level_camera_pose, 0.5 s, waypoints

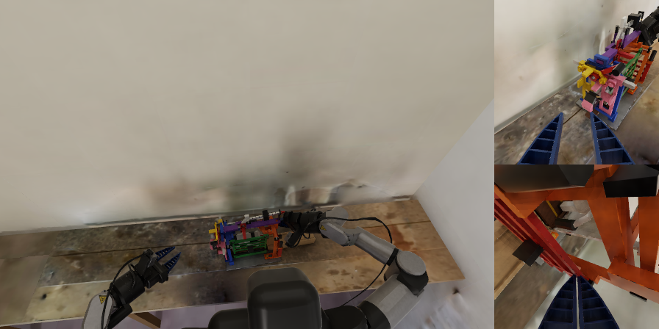R 107 1065 551, -67 67 31, -60 -74 29, 1. L -297 934 367, 61 32 73, 77 0 -64, 30. Camera 1203, -2 76 65, 100 3 0
R527766388433567531440426529001 L426734342561532573577500436030

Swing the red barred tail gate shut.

R526766388433567531440426529001 L426733342561532573577500436030
